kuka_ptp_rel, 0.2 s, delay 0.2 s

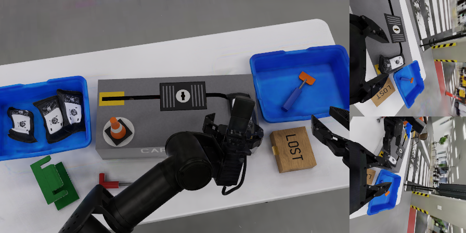R joints -8 -117 59 -138 -80 -31 -19, 402 -336 286, 85 23 -47, 27 -96 0, 48. L joints -42 7 -58 -99 81 49 68, 466 -146 176, 63 -29 -72, -41 -91 0, 104. Camera 139 71 1118, 36 -6 -93, -16 -99 0

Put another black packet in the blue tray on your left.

R: GRIP(48.1)
L: PTP_REL {A1 -0.37, A2 -0.53, A3 -0.91, A4 0.67, A5 0.05, A6 -0.52, A7 -0.08}
L: GRIP(103.9)
